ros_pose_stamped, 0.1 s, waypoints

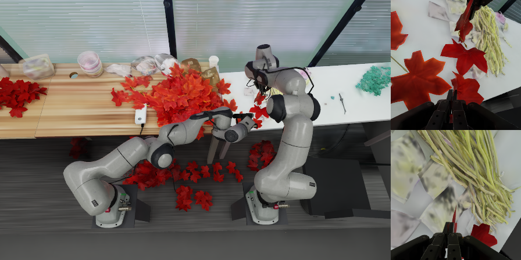R 663 -507 68, -27 -23 -94, -70 -63 35, 3. L 447 -409 44, 52 -54 -66, -22 -84 50, 3. Camera -175 -14 1323, 41 -3 -91, -2 -100 2
right_pose: {position: {x: 0.6631, y: -0.5069, z: 0.0684}, orientation: {x: 0.898, y: -0.402, z: -0.075, w: 0.161}}
right_gripper: {position: 0.0029}
left_pose: {position: {x: 0.4473, y: -0.4091, z: 0.0437}, orientation: {x: 0.911, y: -0.031, z: 0.297, w: 0.284}}
left_gripper: {position: 0.0031}

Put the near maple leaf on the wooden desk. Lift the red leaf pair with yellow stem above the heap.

right_pose: {position: {x: 0.6596, y: -0.5056, z: 0.0673}, orientation: {x: 0.898, y: -0.402, z: -0.078, w: 0.159}}
right_gripper: {position: 0.0000}
left_pose: {position: {x: 0.4471, y: -0.4083, z: 0.0409}, orientation: {x: 0.915, y: -0.028, z: 0.292, w: 0.277}}
left_gripper: {position: 0.0000}
